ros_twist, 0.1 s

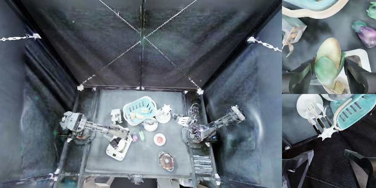R 90 -266 289, 68 39 -63, -5 87 48, 63. L -12 120 128, 24 15 -96, -63 -73 -27, 47. Camera -215 2 1232, 44 0 -90, 3 -100 2

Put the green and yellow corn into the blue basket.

right_twist: {linear: {x: 0.002, y: 0.000, z: 0.006}, angular: {x: 0.00, y: 0.00, z: 0.00}}
right_gripper: {position: 0.063}
left_twist: {linear: {x: 0.000, y: 0.001, z: -0.004}, angular: {x: 0.00, y: 0.00, z: 0.00}}
left_gripper: {position: 0.002}
